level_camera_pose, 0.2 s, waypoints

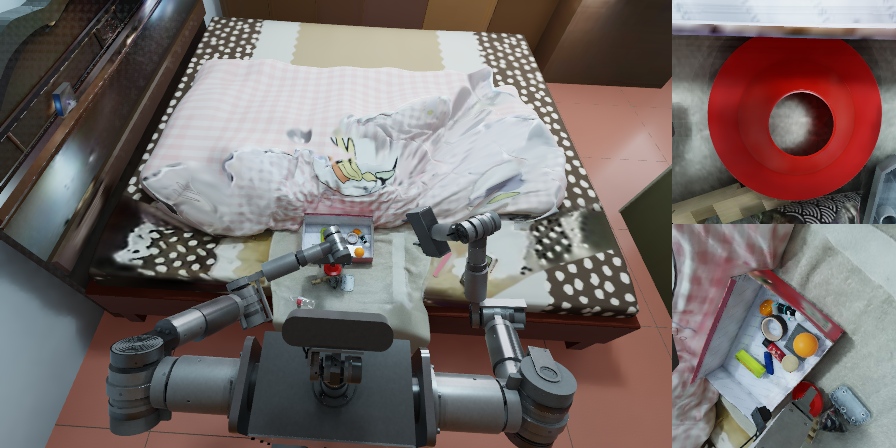R 270 991 639, -23 82 53, 45 57 -68, 80. L 6 1231 633, 1 99 13, 100 -1 -1, 80. Camera 1263, 2 83 56, 100 -2 0
R567748410477582553545557432080 L502808408501599513600499499080

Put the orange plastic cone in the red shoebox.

R567748409477582553546557432080 L501811408501599513600500498080
